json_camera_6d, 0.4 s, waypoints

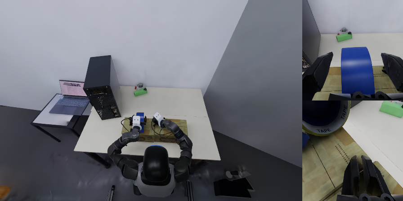R 20 163 1018, -62 -6 78, 64 -62 46, 5. L -87 121 917, 10 -61 78, 99 7 -8, 83. Camera 1055, -1 -64 -77
{"right": {"position": [0.020, 0.163, 1.018], "rotation": [-0.464, -0.780, -0.421, 0.635, -0.624, 0.456], "gripper": 0.005}, "left": {"position": [-0.087, 0.121, 0.917], "rotation": [0.008, -0.786, -0.619, 0.994, 0.071, -0.078], "gripper": 0.083}}

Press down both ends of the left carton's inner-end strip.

{"right": {"position": [0.020, 0.158, 1.015], "rotation": [-0.487, -0.814, -0.317, 0.655, -0.580, 0.484], "gripper": 0.005}, "left": {"position": [-0.087, 0.120, 0.934], "rotation": [0.002, -0.839, -0.544, 0.998, 0.036, -0.052], "gripper": 0.084}}
